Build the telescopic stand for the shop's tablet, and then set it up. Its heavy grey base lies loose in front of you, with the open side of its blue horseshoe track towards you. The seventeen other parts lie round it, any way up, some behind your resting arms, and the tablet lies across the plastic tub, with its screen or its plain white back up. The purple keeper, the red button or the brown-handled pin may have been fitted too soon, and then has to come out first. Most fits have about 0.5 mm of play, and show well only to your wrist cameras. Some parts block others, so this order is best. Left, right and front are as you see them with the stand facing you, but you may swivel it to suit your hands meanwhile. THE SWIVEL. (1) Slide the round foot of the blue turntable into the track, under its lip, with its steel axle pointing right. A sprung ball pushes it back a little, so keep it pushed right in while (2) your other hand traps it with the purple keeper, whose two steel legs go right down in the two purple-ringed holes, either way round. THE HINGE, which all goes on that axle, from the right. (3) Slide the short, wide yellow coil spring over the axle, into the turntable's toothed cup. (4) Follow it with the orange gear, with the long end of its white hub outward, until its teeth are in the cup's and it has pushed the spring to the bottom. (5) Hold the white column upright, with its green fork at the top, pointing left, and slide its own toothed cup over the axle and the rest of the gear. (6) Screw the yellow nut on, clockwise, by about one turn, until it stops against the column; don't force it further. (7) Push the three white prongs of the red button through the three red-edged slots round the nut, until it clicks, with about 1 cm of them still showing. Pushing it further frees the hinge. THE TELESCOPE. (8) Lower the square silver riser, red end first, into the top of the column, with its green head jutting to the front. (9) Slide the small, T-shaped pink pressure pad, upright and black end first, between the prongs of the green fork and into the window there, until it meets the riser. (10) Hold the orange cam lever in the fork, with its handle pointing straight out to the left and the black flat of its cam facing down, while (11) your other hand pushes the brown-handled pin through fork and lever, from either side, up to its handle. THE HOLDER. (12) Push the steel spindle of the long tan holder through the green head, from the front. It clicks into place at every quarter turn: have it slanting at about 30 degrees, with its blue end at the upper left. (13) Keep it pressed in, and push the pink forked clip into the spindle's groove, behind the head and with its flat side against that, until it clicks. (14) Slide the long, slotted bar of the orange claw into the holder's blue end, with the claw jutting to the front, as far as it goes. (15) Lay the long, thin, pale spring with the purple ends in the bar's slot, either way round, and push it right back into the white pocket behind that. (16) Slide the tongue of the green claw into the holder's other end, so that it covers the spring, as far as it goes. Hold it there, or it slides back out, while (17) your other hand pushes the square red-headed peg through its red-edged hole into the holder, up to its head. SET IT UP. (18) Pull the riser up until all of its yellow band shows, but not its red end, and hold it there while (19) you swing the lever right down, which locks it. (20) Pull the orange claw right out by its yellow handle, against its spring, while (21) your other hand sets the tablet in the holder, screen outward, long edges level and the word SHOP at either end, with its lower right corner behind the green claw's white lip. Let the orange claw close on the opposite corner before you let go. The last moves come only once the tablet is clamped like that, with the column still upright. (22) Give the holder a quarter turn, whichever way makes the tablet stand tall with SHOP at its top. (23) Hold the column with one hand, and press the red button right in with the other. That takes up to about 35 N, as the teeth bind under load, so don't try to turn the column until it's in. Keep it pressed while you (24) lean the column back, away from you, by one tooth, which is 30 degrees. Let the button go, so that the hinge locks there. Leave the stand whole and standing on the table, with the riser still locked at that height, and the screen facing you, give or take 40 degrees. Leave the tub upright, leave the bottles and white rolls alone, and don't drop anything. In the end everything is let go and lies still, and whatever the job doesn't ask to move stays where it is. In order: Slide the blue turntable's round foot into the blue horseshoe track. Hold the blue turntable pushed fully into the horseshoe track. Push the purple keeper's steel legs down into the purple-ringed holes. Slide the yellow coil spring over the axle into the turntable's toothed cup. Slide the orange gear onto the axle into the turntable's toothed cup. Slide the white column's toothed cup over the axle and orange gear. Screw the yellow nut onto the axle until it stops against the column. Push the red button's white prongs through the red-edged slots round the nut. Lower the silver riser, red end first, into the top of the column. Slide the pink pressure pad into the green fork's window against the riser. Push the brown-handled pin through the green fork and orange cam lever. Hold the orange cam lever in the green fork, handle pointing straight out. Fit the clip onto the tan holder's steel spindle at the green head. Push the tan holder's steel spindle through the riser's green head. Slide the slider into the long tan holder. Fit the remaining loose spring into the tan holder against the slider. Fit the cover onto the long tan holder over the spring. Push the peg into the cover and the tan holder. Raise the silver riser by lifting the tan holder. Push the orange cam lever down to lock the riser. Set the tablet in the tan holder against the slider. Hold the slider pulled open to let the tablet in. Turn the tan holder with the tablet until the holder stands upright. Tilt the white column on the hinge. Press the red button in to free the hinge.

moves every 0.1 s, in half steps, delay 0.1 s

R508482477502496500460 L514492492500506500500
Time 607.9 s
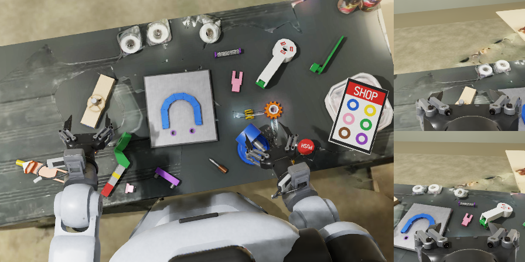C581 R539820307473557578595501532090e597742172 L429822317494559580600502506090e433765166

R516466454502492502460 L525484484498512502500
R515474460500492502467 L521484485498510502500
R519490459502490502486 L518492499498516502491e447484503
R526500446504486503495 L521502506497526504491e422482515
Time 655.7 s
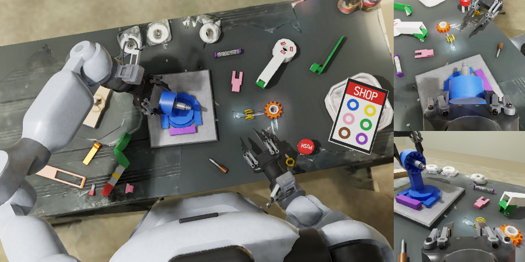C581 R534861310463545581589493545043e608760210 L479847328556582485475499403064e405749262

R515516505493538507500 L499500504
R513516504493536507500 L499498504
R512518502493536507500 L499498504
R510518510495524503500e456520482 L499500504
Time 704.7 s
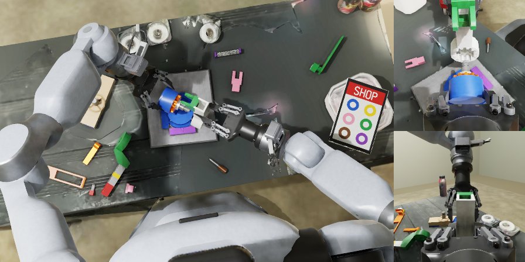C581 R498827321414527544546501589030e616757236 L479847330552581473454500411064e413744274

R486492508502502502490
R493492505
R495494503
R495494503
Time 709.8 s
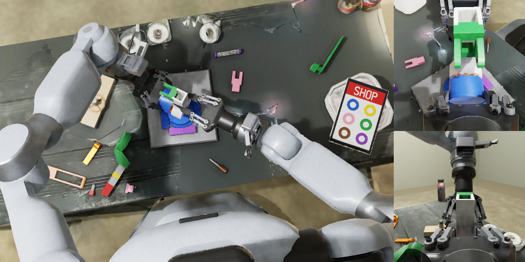C581 R484826327414524545546498589030e607764240 L479847330552581473454500411064e413744274

R493500505
R493500507
R495500505
R497500504
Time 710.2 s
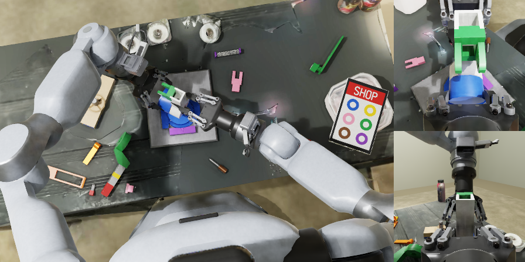C581 R483826328414524545546498589030e606765241 L479847330552581473454500411064e413744274

hold
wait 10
R500500502498500500514
R500500502498500500510
R522494490500500500508
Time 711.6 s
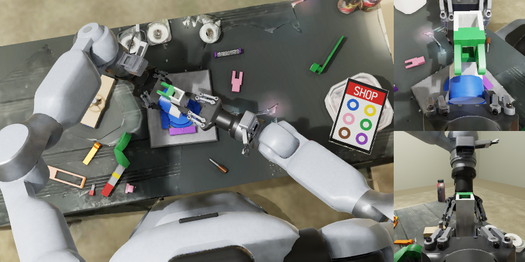C581 R483826328414525545546498589034e606764241 L479847330552581473454500411064e413744274

R545488473
R565486466498500498500
R565478466499498496500
R538482478
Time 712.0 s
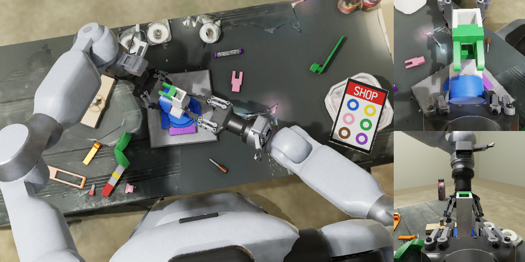C581 R493823323414526545546498589039e615758238 L479847330552581473454500411064e413744274

R534462479496494485500
R543440475494490475500
R559442476498488475500
R556468467497490479500
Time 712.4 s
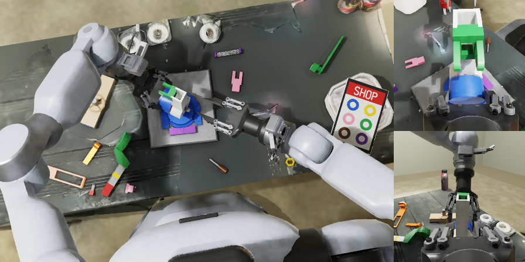C581 R501817320417538540542494591039e624747238 L479847330552581473454500411064e413744274

R563488462494490477500
R539490476496494487500
R540492478498494487500
R554498467495492481500
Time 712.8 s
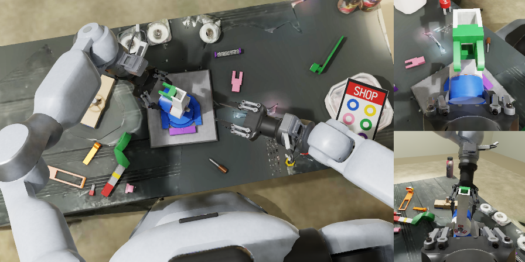C581 R511814315420549535536492593039e633733240 L479847330552581473454500411064e413744274

R570496467494490477500
R539496476496492487500
R541500476496494485500
R556500467495492481500
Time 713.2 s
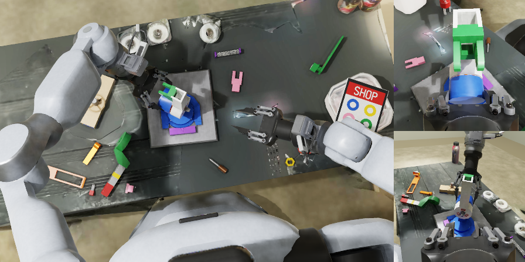C581 R522814311426560530530490595039e638720242 L479847330552581473454500411064e413744274

R569498467496490477500
R541500476496494485500
R541500475496494485500
R556504469495492481500
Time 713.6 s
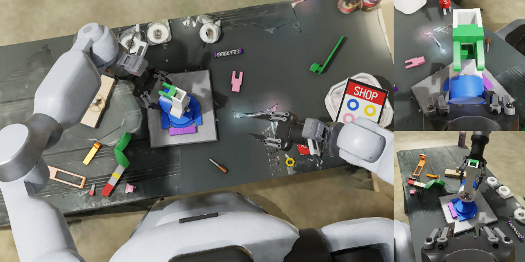C581 R534814305433570524523489597039e640705244 L479847330552581473454500411064e413744274

R570506467494490477500
R541504475494494487500
R541508475496494485500
R555514465495492481500
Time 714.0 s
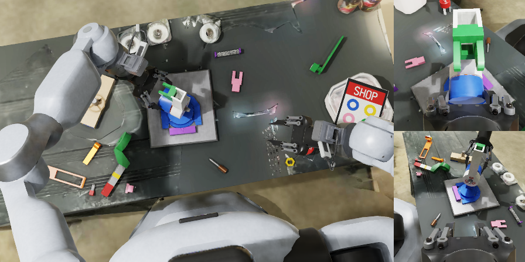C581 R543814302441578520518488598039e641695247 L479847330552581473454500411064e413744274

R569516463494490477500
R541512473494494485500
R539518474494494485500
R550530470495492481500
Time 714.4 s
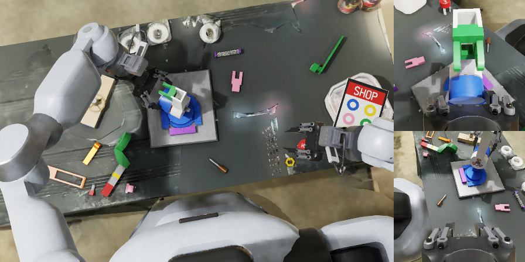C581 R554817297450585516512489599039e640687249 L479847330552581473454500411064e413744274

R562538468494492477500
R539524476494496485500
R525534482494494487500
R528556480495492481500
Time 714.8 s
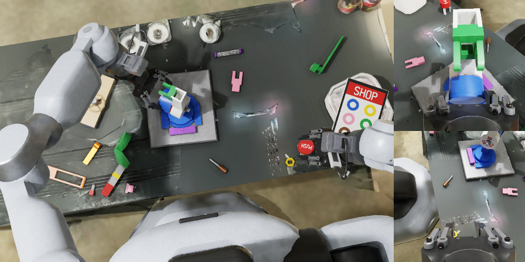C581 R563823293461592511505490599039e640689248 L479847330552581473454500411064e413744274

R531566485496492477500
R518568489494492479500
R504570499495494479500
R498570502495494479500
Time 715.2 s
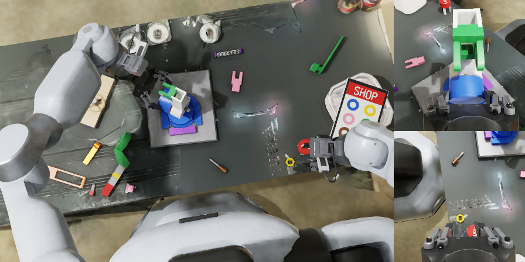C581 R568837290477597506497493600039e640706244 L479847330552581473454500411064e413744274

R497544495496496489500
R498544498496496489500
R506554499495494481500
R495556493494494485500
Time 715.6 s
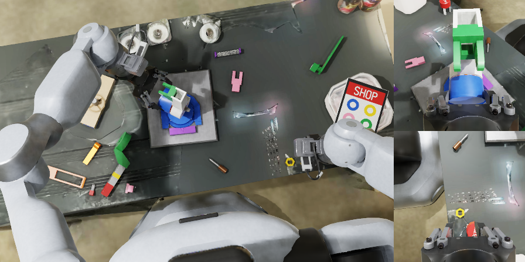C581 R569848291488599503493496600039e636723243 L479847330552581473454500411064e413744274

R499546496496496487500e474558500
R505538495498498489500e479546494
R499530494
R505524495497498495500
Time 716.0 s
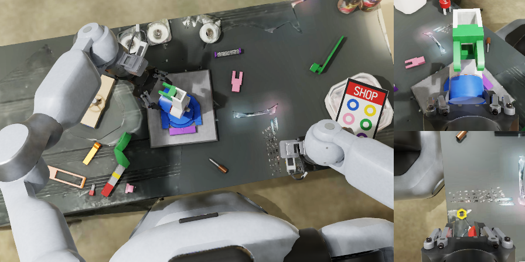C581 R568856291496600502490498599039e631735243 L479847330552581473454500411064e413744274

R503520492
R501516496
R503516494498500498500
R503516496e488522486
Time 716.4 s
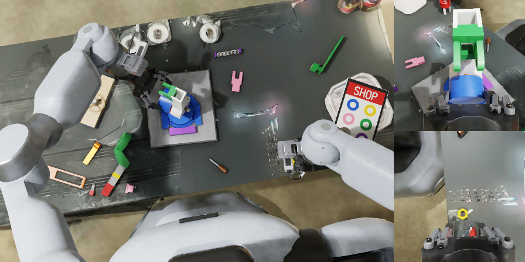C581 R568860290498600500489499599039e629738243 L479847330552581473454500411064e413744274

R501516494499498496500e487524484
R503512494
R501506494
R505502495
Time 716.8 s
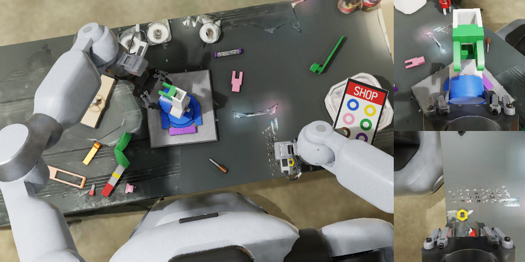C581 R568862291500600501488499599039e628742242 L479847330552581473454500411064e413744274

R503500494
R503500494
R501500494
R503500494
R503500494
R503500494
R503500494
R503500494
R503500496
hold
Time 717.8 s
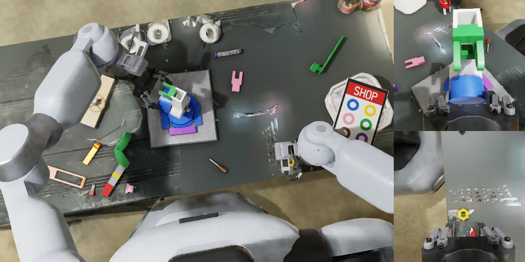C581 R568862290500600500488500599039e627742242 L479847330552581473454500411064e413744274

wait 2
R494520497500502500500
R490536496
R490538496500502500500
R496532497
